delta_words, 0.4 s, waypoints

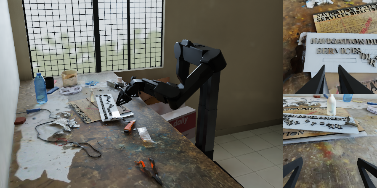R -106 734 2013, -87 37 -32, -34 -1 94, 99. L -152 693 1713, -68 72 -15, -25 -3 97, 24. Camera 777, 0 34 94, 100 0 0

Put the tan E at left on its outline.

L right 10 away 3 cw 1 open 1
